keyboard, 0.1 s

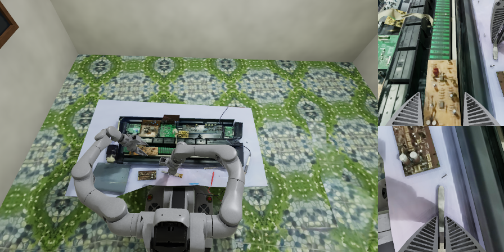R -110 1398 510, -21 98 5, 23 0 97, 9. L -292 1340 663, 54 84 7, 2 7 -100, 70. Camera 1416, 2 84 55, 100 -2 0

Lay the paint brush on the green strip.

R> x9 L> z2
